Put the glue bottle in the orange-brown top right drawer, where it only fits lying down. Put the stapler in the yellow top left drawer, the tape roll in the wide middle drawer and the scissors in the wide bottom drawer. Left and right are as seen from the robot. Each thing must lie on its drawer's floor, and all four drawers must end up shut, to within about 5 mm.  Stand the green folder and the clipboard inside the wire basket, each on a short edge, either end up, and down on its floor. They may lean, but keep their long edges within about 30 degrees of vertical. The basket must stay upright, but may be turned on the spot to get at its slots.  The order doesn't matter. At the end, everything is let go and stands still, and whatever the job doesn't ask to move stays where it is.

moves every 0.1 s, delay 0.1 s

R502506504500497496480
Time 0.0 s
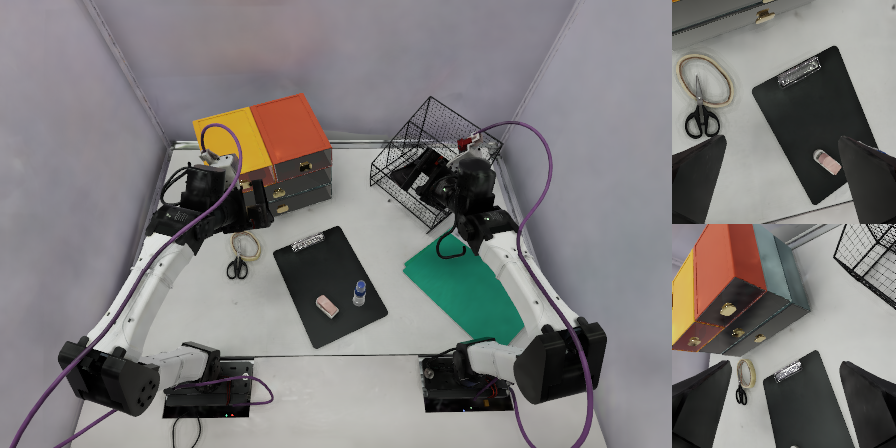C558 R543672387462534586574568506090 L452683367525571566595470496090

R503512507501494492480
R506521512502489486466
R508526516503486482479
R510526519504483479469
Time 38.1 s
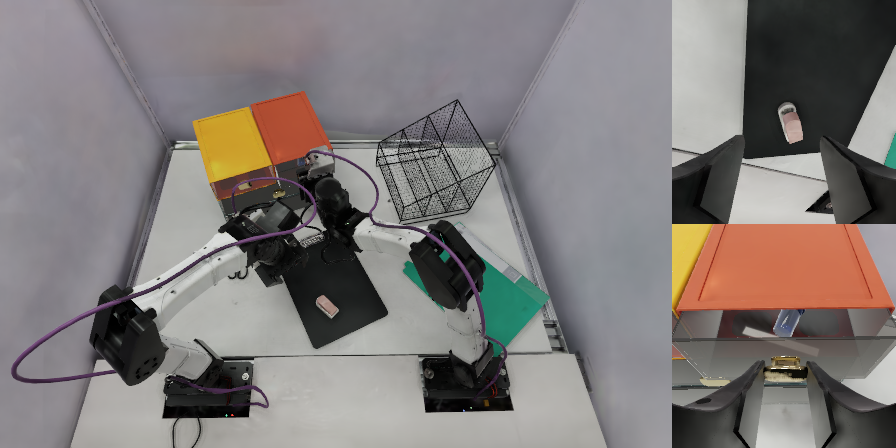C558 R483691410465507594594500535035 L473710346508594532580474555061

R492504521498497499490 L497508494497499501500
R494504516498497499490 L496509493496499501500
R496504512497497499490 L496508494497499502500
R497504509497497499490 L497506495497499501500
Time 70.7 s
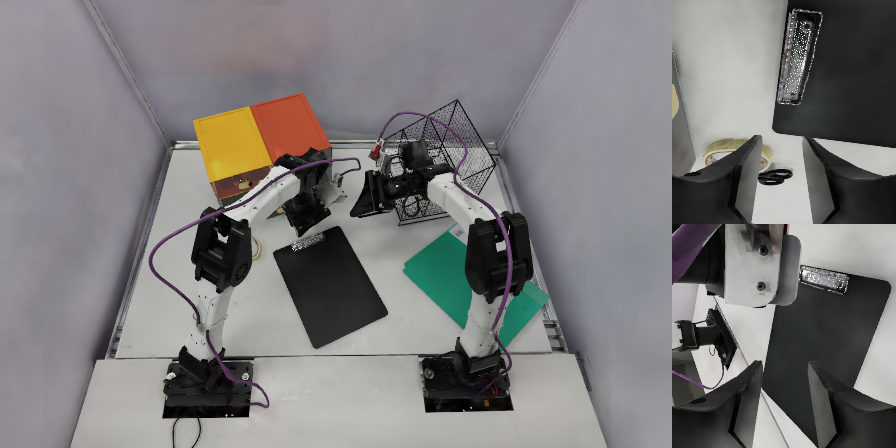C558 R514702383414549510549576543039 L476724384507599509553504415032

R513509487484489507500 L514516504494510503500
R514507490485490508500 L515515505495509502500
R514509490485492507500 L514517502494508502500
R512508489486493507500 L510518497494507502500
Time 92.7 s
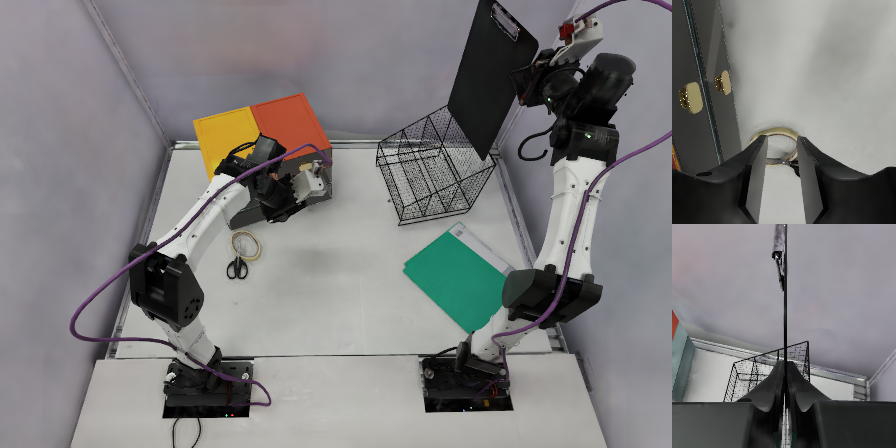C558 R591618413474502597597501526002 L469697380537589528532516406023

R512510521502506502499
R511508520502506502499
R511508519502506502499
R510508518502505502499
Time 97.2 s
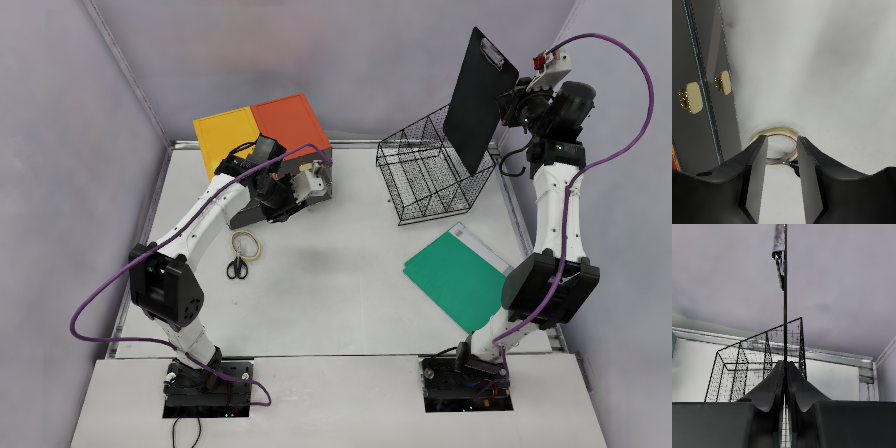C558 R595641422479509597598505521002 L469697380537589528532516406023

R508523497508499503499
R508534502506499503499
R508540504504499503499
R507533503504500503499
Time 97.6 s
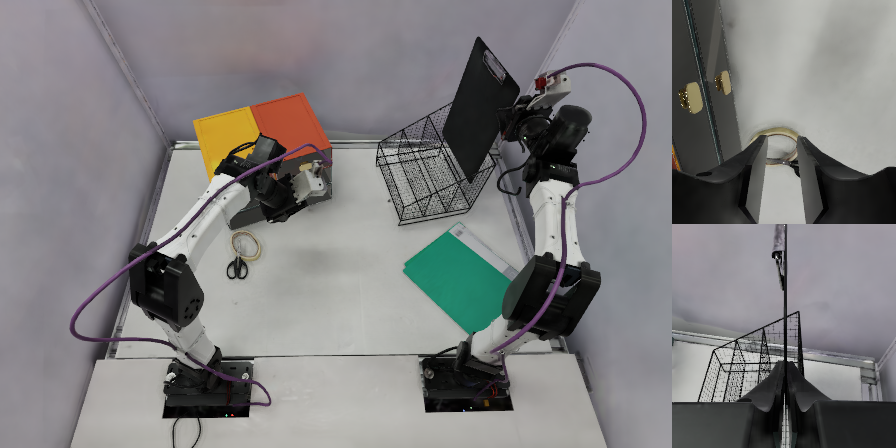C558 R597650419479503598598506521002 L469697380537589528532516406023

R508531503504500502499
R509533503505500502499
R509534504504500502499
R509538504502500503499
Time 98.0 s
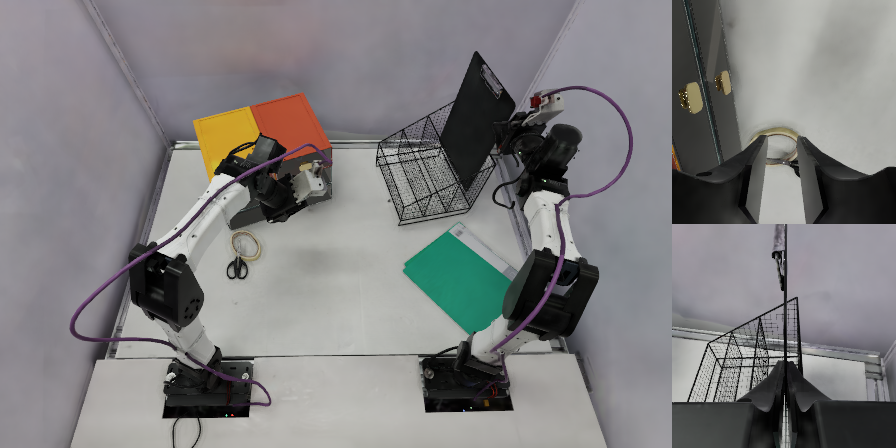C558 R599659419479501598597507521002 L469697380537589528532516406023

R508539506501500503499
R507538506500500503499
R507538505499500503499
R507533505499501503499
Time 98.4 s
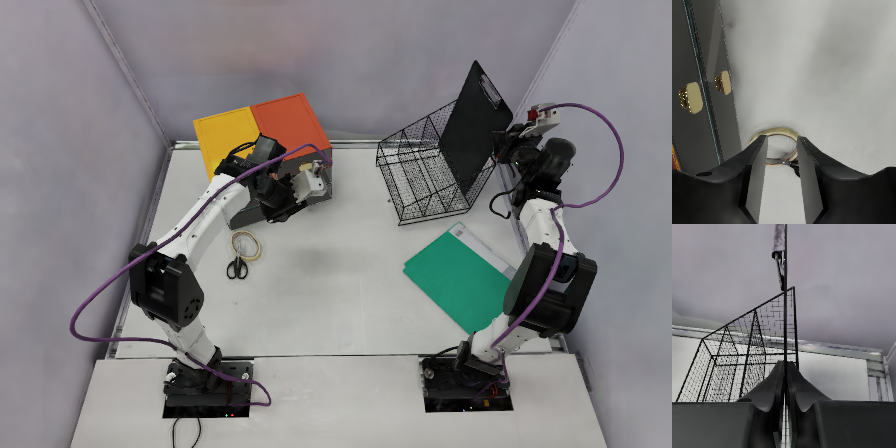C558 R600667419478499598597508522002 L469697380537589528532516406023

R506528504499501503499
R505523503499501503529
R505520503499501503529
R505522502498501503525
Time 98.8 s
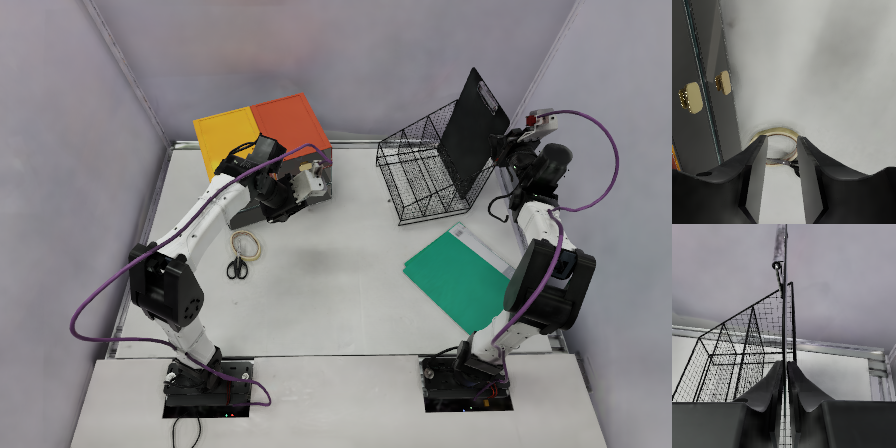C558 R601668420478496598597508522017 L469697380537589528532516406023

R504528502494501503500
R504533501492501504500
R504535501491501504500
R504535501491501504500
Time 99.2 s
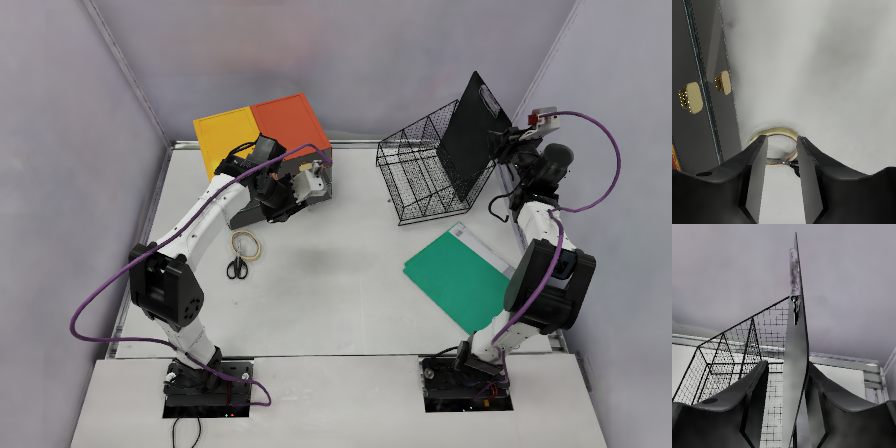C558 R601666420478493597597506522030 L469697380537589528532516406023

R504527496492500504500
R503513490495500502500
R503498481
R503488476
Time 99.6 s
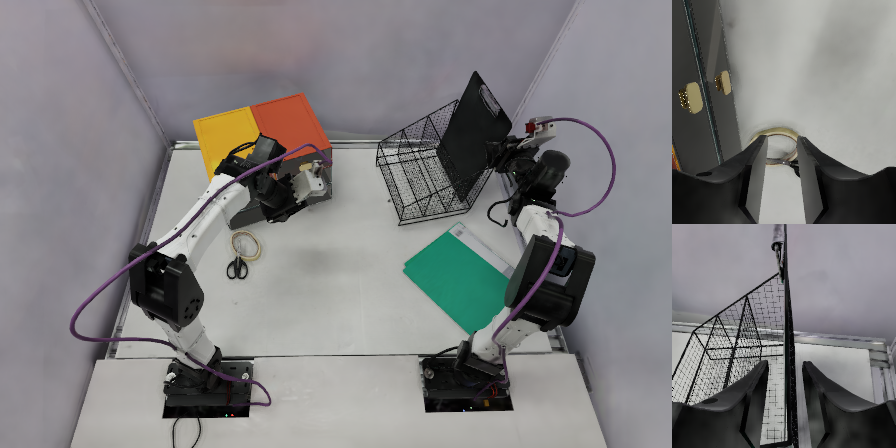C558 R603675419480499598597511520030 L469697380537589528532516406023

R501480474
R499473475
R497474479502498499500
R496481481
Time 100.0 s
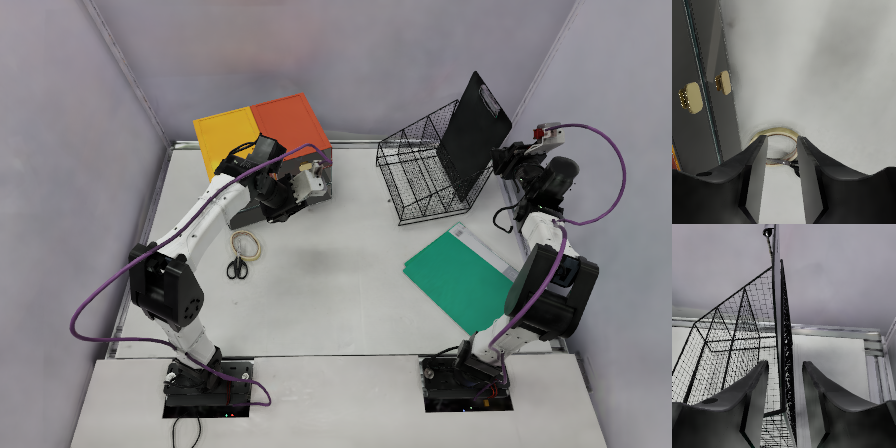C558 R605675414481500598597512519030 L469697380537589528532516406023

R496487484
R496489485
R496488485
R497486485
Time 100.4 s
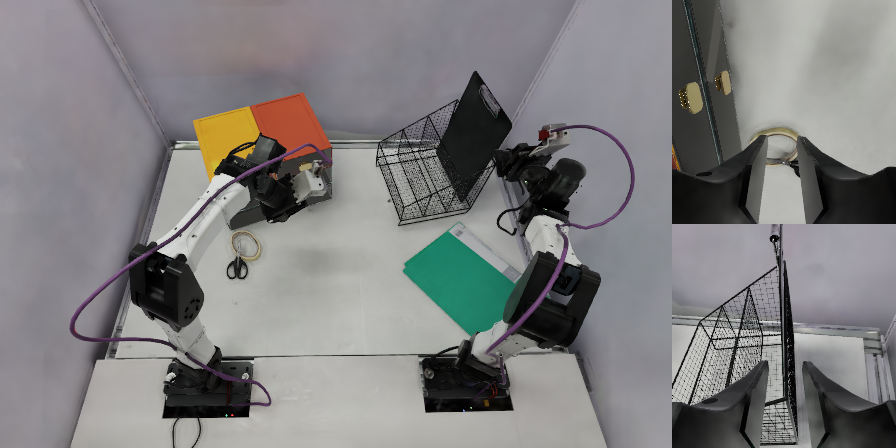C558 R605672410480501598597512520030 L469697380537589528532516406023

R497485486
R496486489
R495489491
R495491493
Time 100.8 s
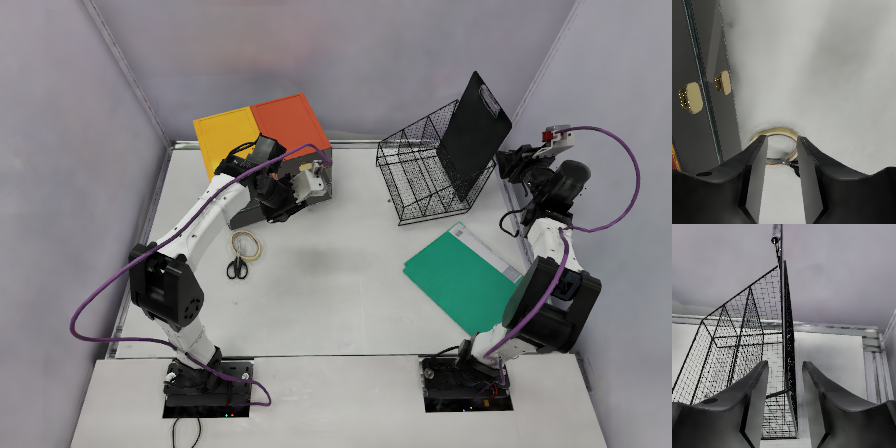C558 R606671408479500598597512520030 L469697380537589528532516406023

R496491493
R496490494
R496489494
R496490494
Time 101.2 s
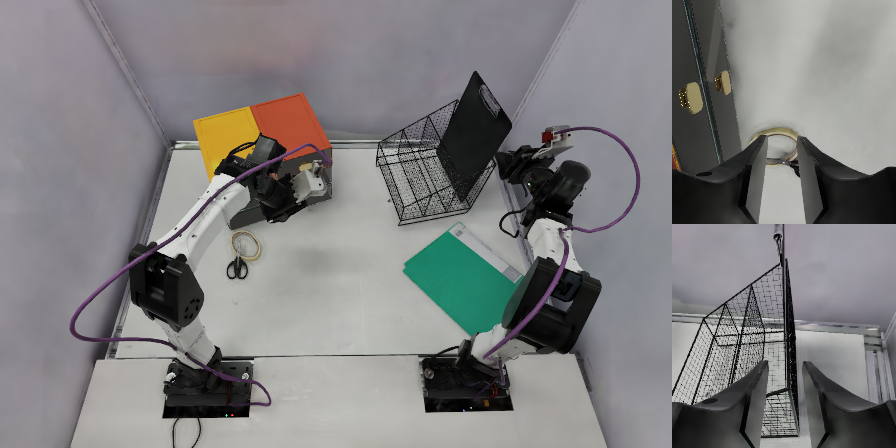C558 R605671408479501598597512521030 L469697380537589528532516406023

R497492496
R499497498
R500503501
R501504501
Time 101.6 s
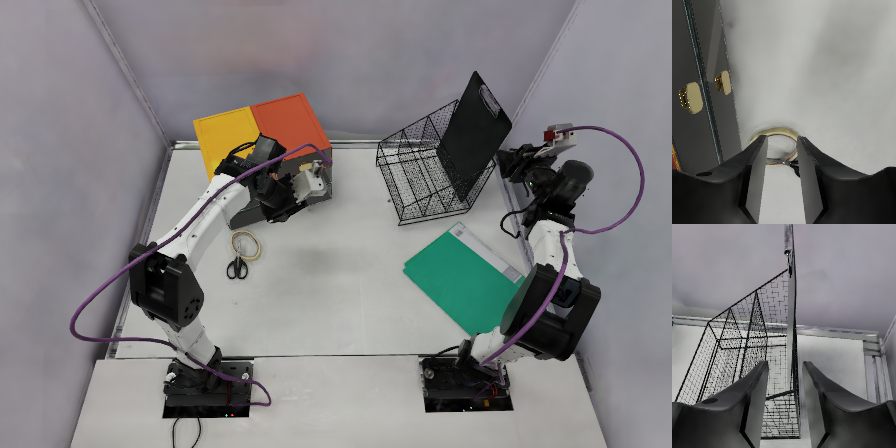C558 R604667406479499598597511521030 L469697380537589528532516406023

R501503501
R501503502
R501503502
R501502502
R501502501
R501502501
R501502501
R503506498498501498481
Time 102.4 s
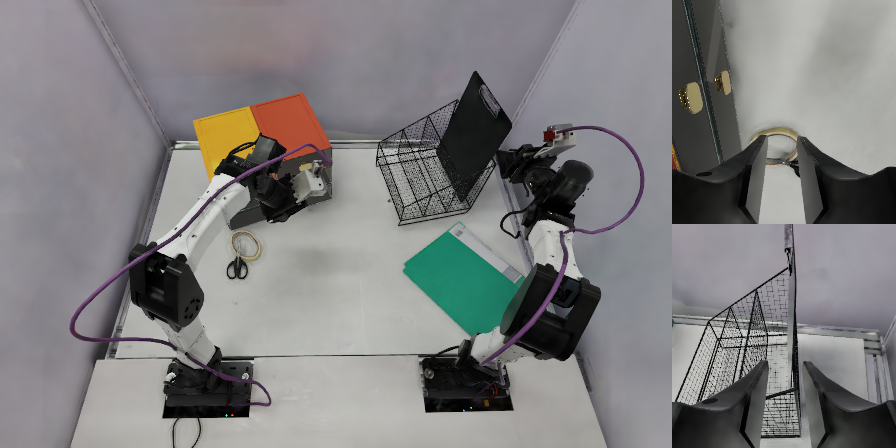C558 R604668406479499598597511521030 L469697380537589528532516406023

R505510495495501497481
R510517488491501494475
R513522483488501492488
R516525476484501489495 L508503490503503500500
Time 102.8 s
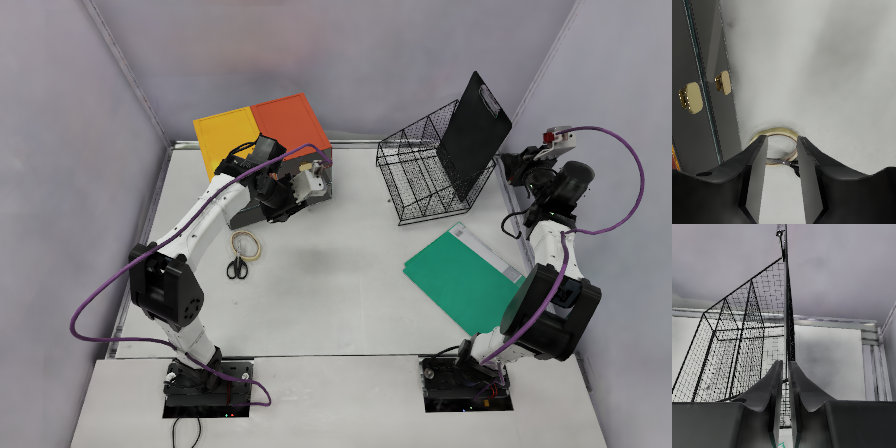C558 R606672405480505598597511519003 L469697380537589528532516406023

R516525470482500486500 L515506481507506500500
R510512475487499488500 L513505481507505500500
R509505477489498487500 L520496477513507499500
R509503479490497487500 L523489481519508497500
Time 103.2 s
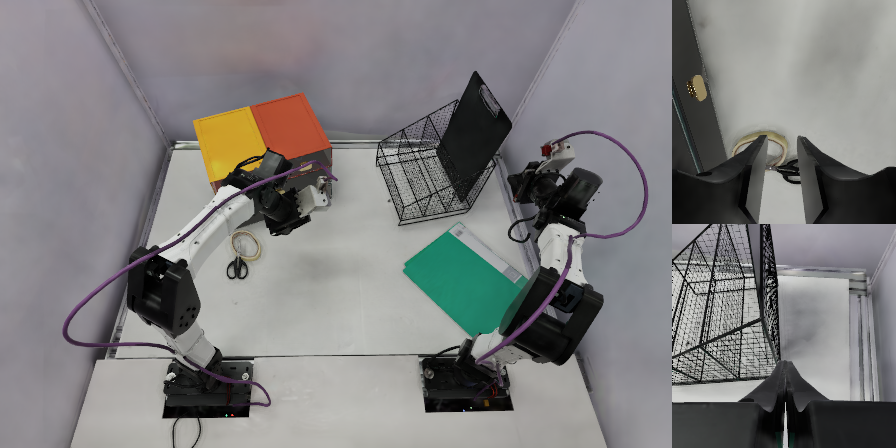C558 R612683398483525595598508516000 L472703373537590524527515405023

R511504478490498487500 L524493477520508497500
R513506477488498486500 L527496474520509497500
R514508476487499486500 L528496478521508496500
R514507477488499486500 L527497481520507496500
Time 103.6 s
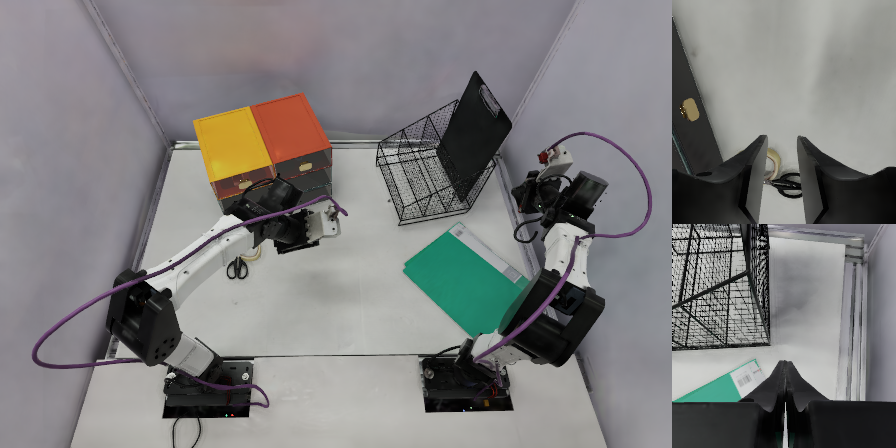C558 R615689392484539591599502517000 L479705363542586531515527405023

R516509476487500486500 L528496480520507496500
R517513475486500486500 L529495480521506495500
R517511476487500486500 L528495480521506495500
R518512477487499486500 L528495479520506494500
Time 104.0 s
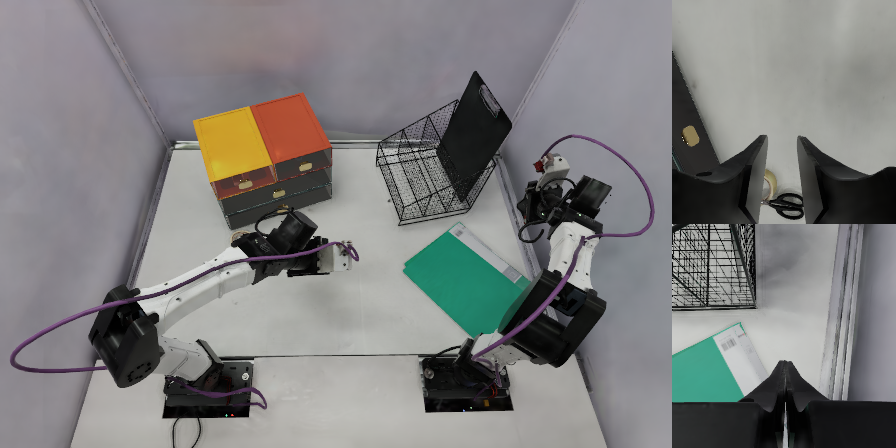C558 R619695385489553584598495517000 L487709352547581537502540408023

R518514477486499486500 L528494480521505493500
R518513478486499487500 L528493481520505493500
R519515478485500487500 L528494479520505493500
R520517478484500487500 L529492479520505492500
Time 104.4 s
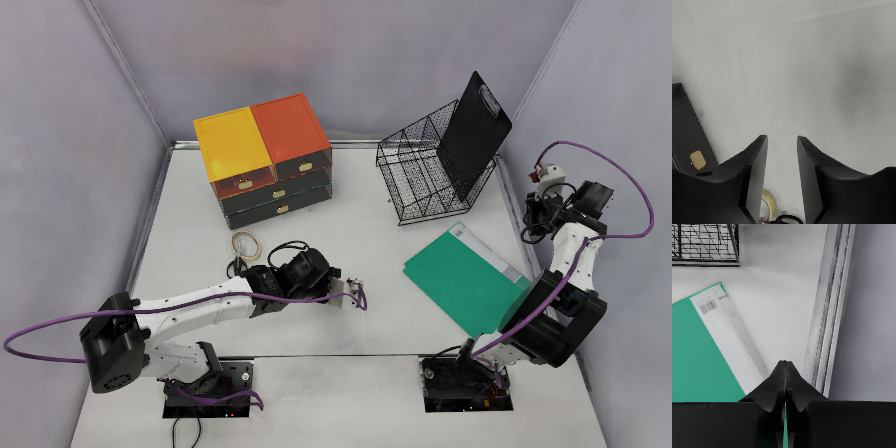C558 R623701378494565576597487518000 L494713341552575541491553415023

R520517478484500488500 L528492480520504492500
R521518477484500488500 L529492479519505492500
R521518477484500487500 L530491479520505491500
R520517478485500488500 L529493480519504492500
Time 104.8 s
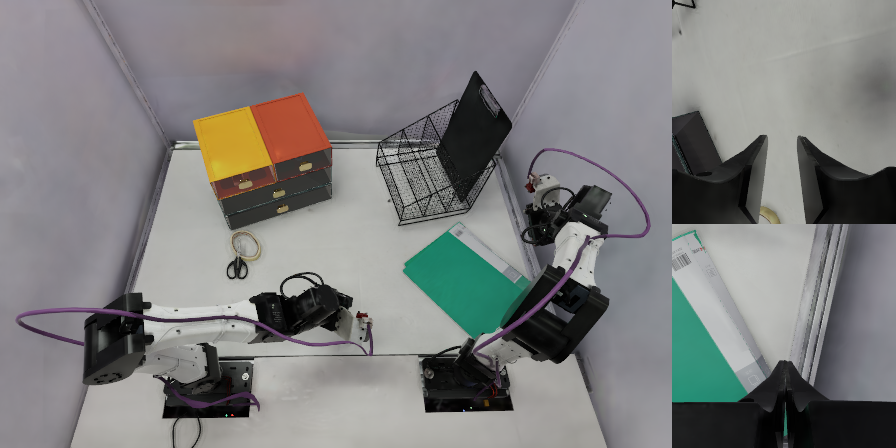C558 R628708371502576565596481520000 L502715331559567544483564425023

R520519477484500488500 L529497478519505493500
R519523474482500489500 L529498477519505494500
R518525473482500489500 L528496478519505493500
R517527471481500490500 L529495477519506493500
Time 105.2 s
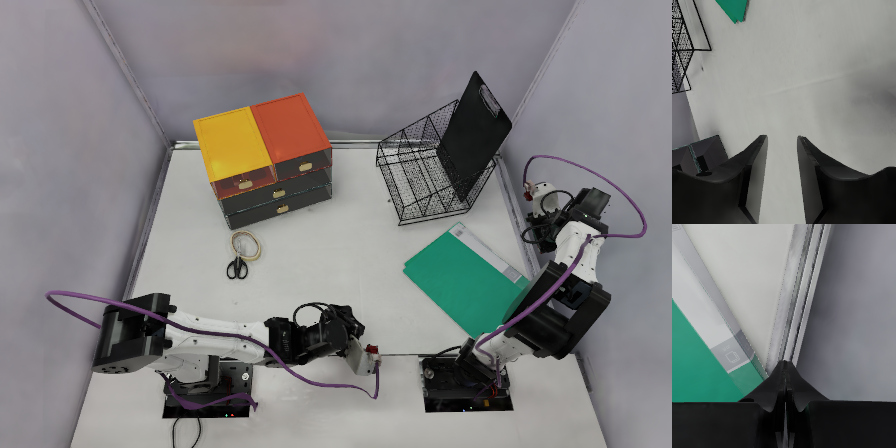C558 R633712366511583555593473523000 L511719320566559546477574437023

R516528469481500490500 L529495476519506492500
R517526471482500490500 L528493477518506492500
R517526471482501489500 L528494475518506492500
R517523474483500489500 L526492477517505492500
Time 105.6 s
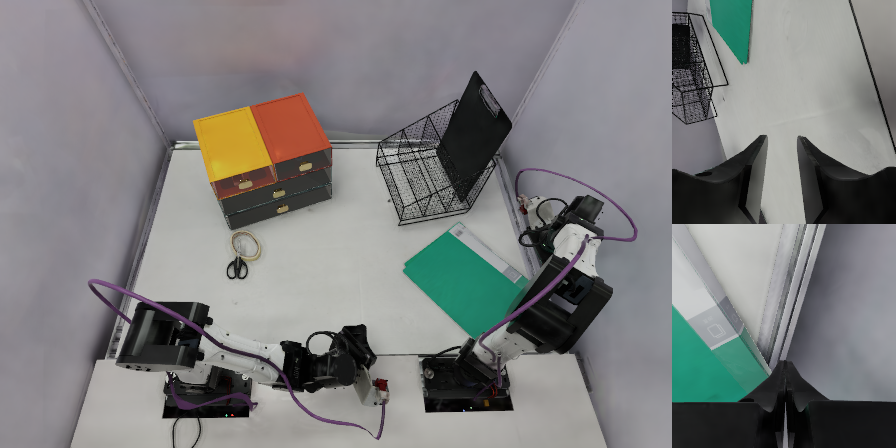C558 R637720359518590540591469527000 L519722310572552546471583452023

R517519478485500490500 L524491479516504491500
R516515483488500491500 L521489483513503491500
R515511486490500492500 L519485487511502491500
R513510488491500493500 L517483490509501491500
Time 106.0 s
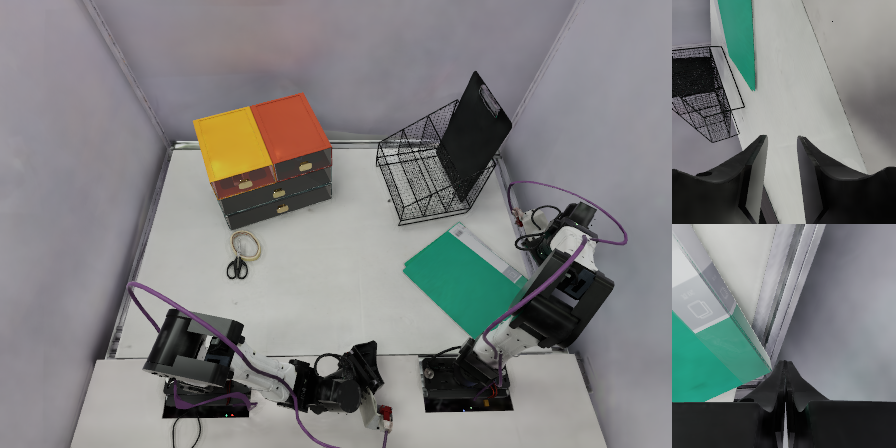C558 R640726353524593528589467531000 L524726302577546545467588466023

R511508489492500494500 L516483491508500491500
R509507490494500495500 L516484492507500492500
R507507491494500495500 L515484493506499492500
R507506491495500496500 L514484493505499493500
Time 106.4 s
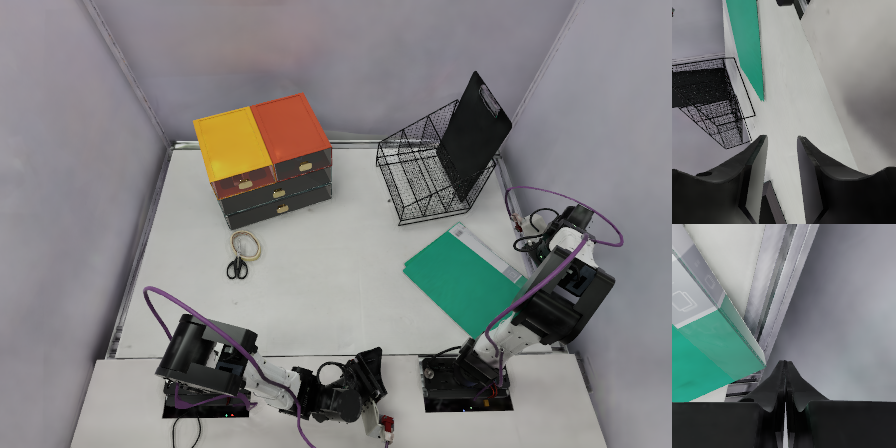C558 R643728350528593522588465533000 L527726299579542544468591473023

R506506492495500496500 L513484493505499493500
R506506492495500496500 L512485493505499493500
R505505494495500497500 L510486495504499493500
R504504495496500498500 L508486497503498494500
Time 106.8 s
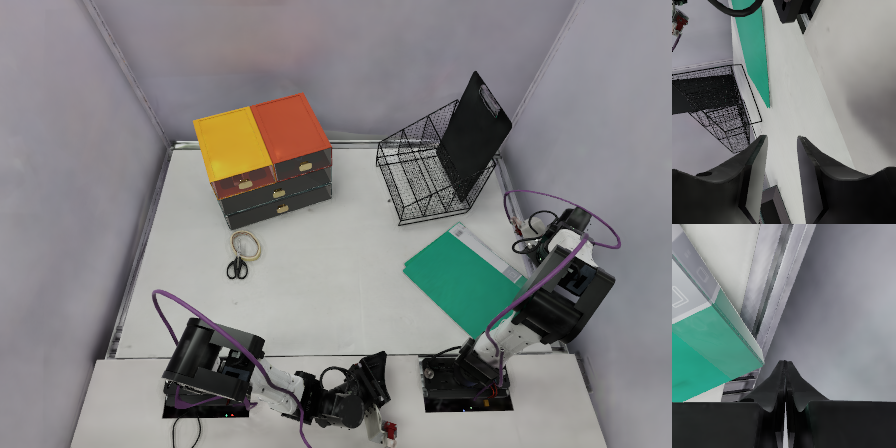C558 R644729349531593520587464534000 L529726297581539543468592477023

R503503496497500498500 L507485499502497494500
R503501497 L506485500502497494500
R503500497 L506486500501497494500
R502501497 L505486499501497494500
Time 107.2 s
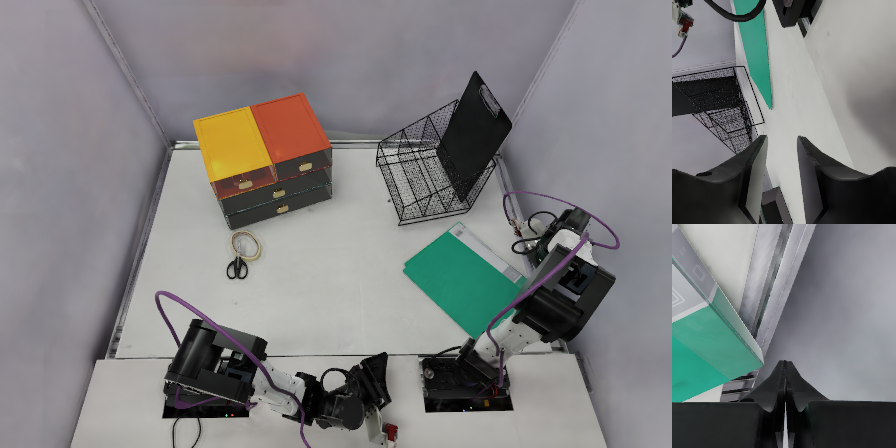C558 R644730348532593518587464534000 L530726297581538544468592478023

R501501497 L505488499501498495500
R501501498 L503492500501498496500
L501496501
hold
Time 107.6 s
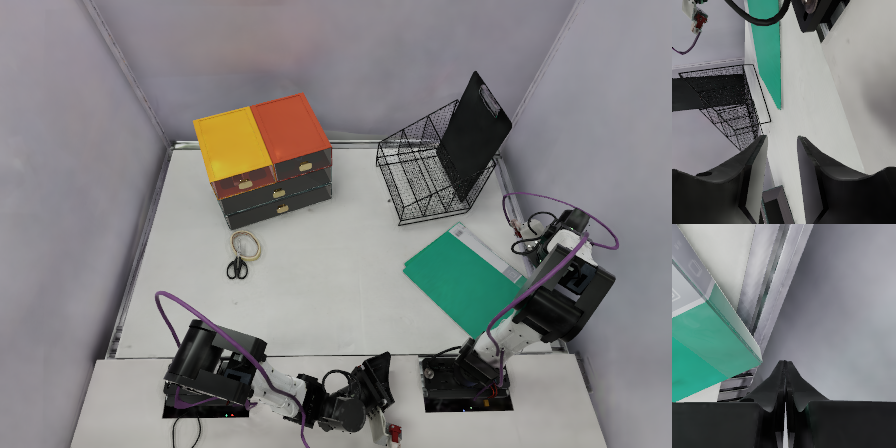C558 R645730348533593517586463535000 L531723296582534546473594478023

hold
hold
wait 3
R500508500
R500516501
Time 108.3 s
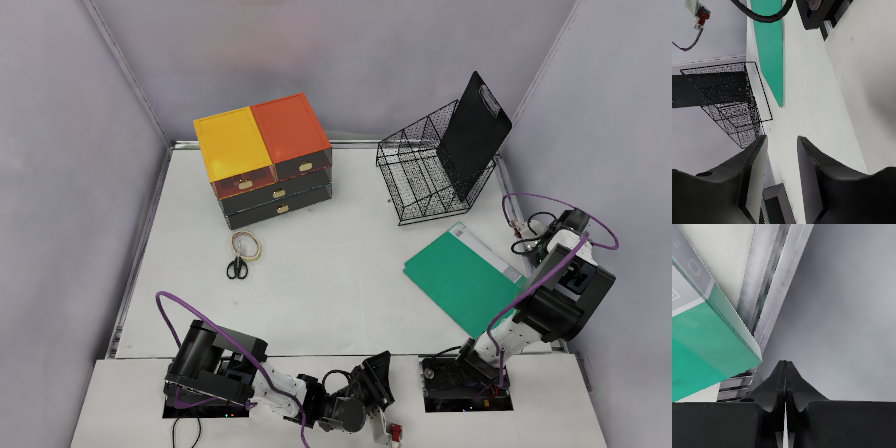C558 R645730348533593517586463535000 L531723297582533546474594478023

R499524500
R499527500
R501521502
R502515504
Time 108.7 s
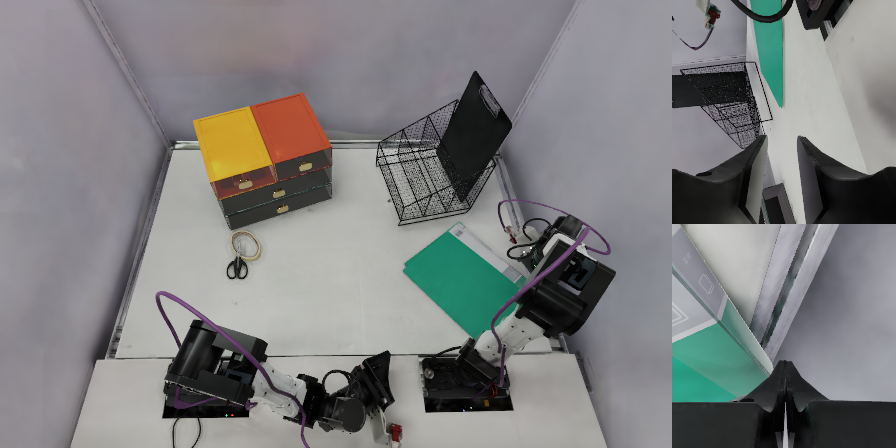C558 R644738346531594515587465536000 L531723297582533546474594478023

R500507503503500498500
R496503501
R489501496
R484498493
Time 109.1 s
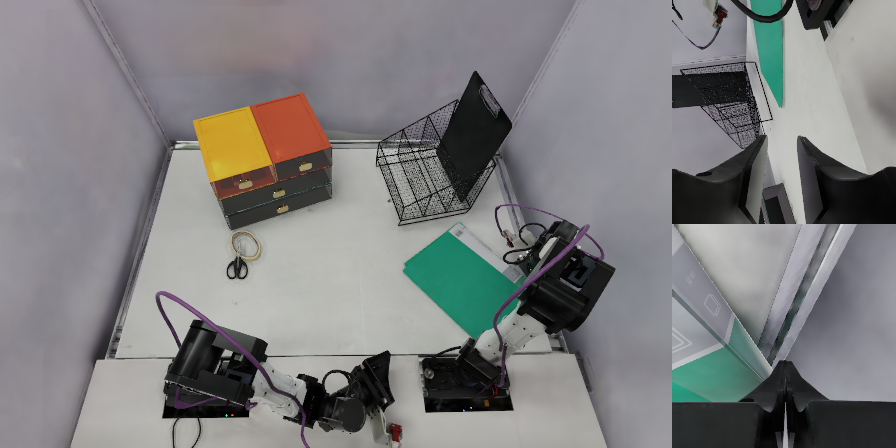C558 R643742346532593515586465536000 L531723297582533546474594478023

R476496488
R469492487
R466490487503500499500
R464493485503501500500
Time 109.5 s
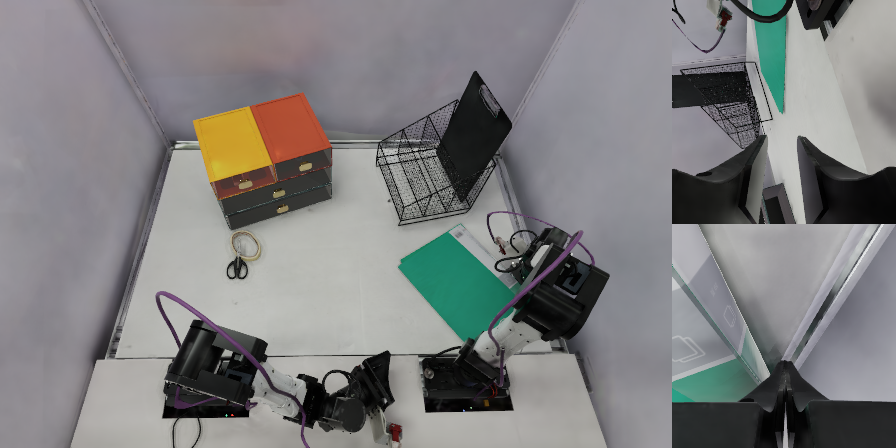C558 R638742342533593515586463537000 L531723297582533546474594478023

R461497482
R461498480
R461498479
R462498478500503502500
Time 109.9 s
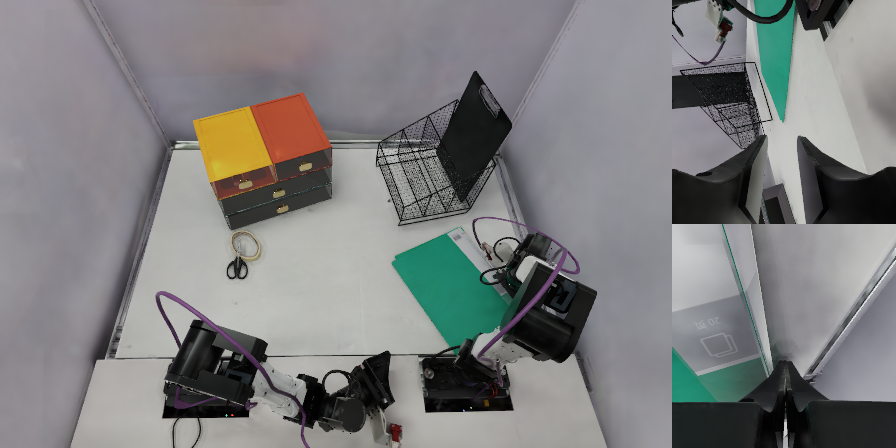C558 R627741337534592518585462537000 L531723296582533546474594478023

R462499477500503502500
R462500475499503502500
R463500475499503502500
R464501474498504502500
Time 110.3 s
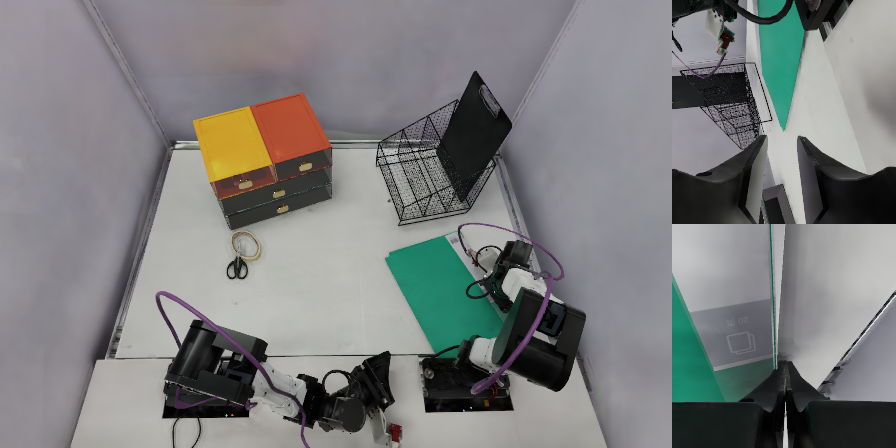C558 R618741333534592519584461537000 L531723296582533546474594478023

R470501477498504502500
R475502478497505502500
R490501489497506504500
R502499499498507506500
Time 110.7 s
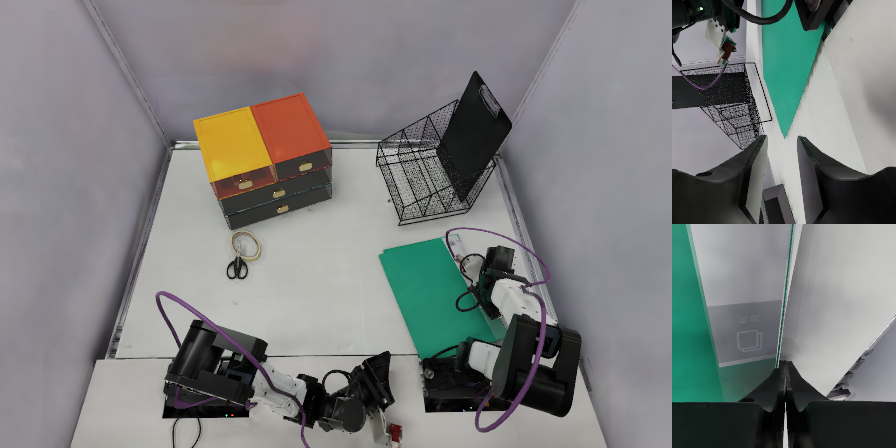C558 R609740329534592520584460537000 L531723296582534546474594478023

R502499515499510510500
R499497530501511514500
R495494545504511516500
R493494547506513516500
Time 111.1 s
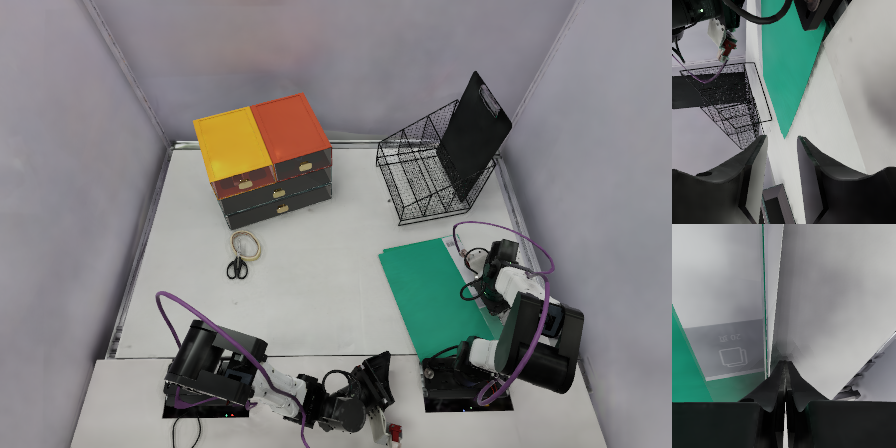C558 R610742330530594514589467532000 L531723296582534546474594478023

R492495539506512515500
R491496530504511514500
R491496523503510512500
R492495520502509511500
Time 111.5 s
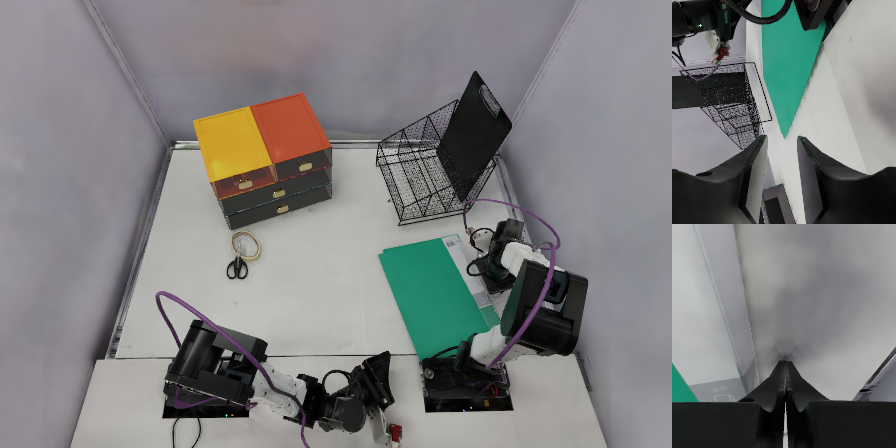C558 R610741344519597516595478521000 L531723296582534546474594478023

R493495517502508509500
R494495513502506508500
R494495512502506507500
R495495511502505507500
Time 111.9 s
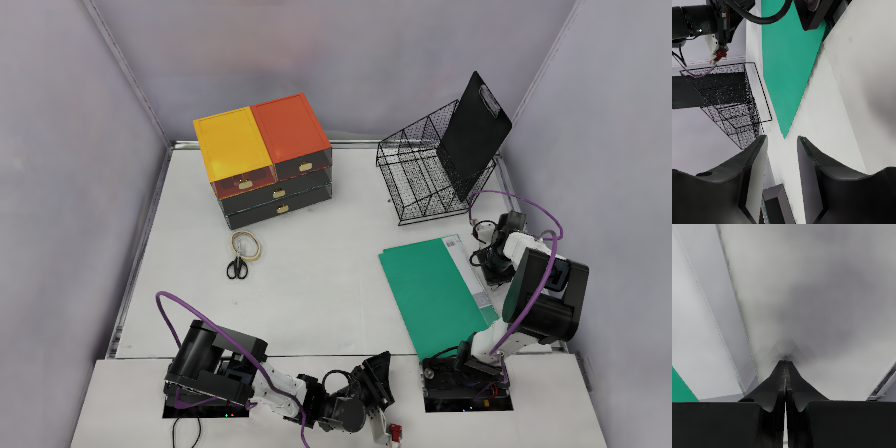C558 R609741349514598516597483516000 L531723296582534546474594478023

R495495513502505507500
R496494513502505507500
R496494511501504506500
R496494508501503504500
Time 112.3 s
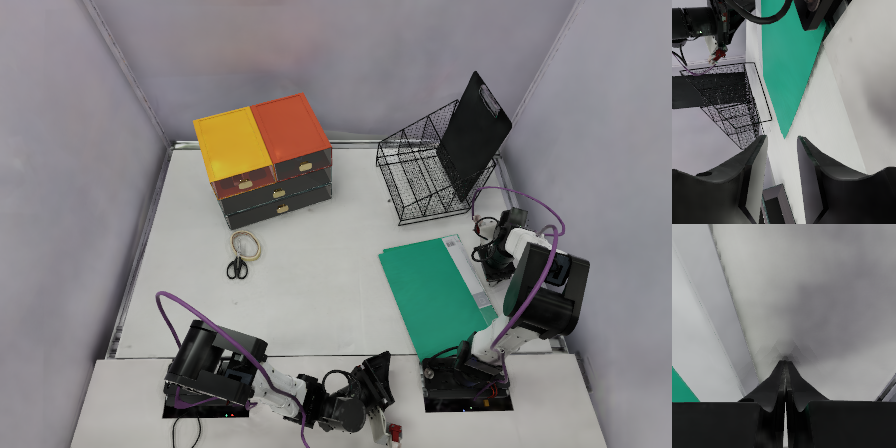C558 R609742352511598517598487512000 L531723296582534546474594478023

R496495504501502503500
R496495503501502503500
R496495503501502503500
R496495503501502503500
